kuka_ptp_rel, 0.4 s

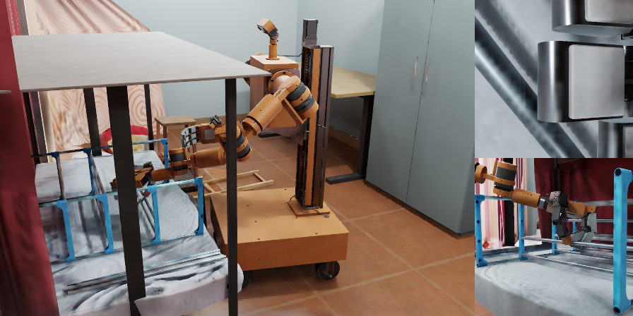R joints 54 -69 -85 -94 19 -27 90, 321 -323 217, -5 99 12, -59 -12 80, 114, tips -131 -31 146, -225 -161 110, -204 -194 105, -174 -219 94. L joints -142 -67 -20 57 42 -4 70, 670 202 84, -44 -7 -90, 84 31 -44, 0, tips -138 68 119, -121 91 109, -66 83 91, -45 108 82. Torso joints 358. Base. Camera 591 2127 964, -17 -92 -34, -98 18 0

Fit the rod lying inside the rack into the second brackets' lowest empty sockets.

R: GRIP(113.6)
L: PTP_REL {A1 0.15, A2 0.60, A3 -0.09, A4 0.54, A5 0.02, A6 0.00, A7 -0.05}
